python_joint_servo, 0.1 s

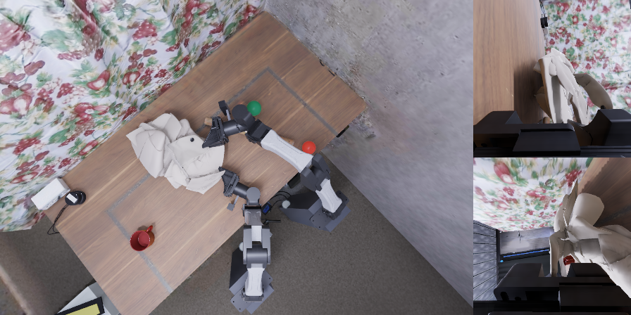R joints 7 132 114 0 -52 80, 557 -19 237, 48 86 -18, -14 -13 -98, 10. L joints -43 133 61 71 -64 -89, 469 -10 74, 93 36 -1, 3 -4 100, 53. Camera 312 47 1230, 13 -12 -98, -69 -73 0
right.servo_j([0.122, 2.296, 1.993, 0.002, -0.914, 1.388])
right.gripper.move(0.010)
left.servo_j([-0.757, 2.327, 1.061, 1.234, -1.124, -1.547])
left.gripper.move(0.053)

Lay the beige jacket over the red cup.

right.servo_j([0.124, 2.303, 2.000, -0.012, -0.898, 1.376])
right.gripper.move(0.000)
left.servo_j([-0.762, 2.335, 1.030, 1.343, -1.127, -1.507])
left.gripper.move(0.059)
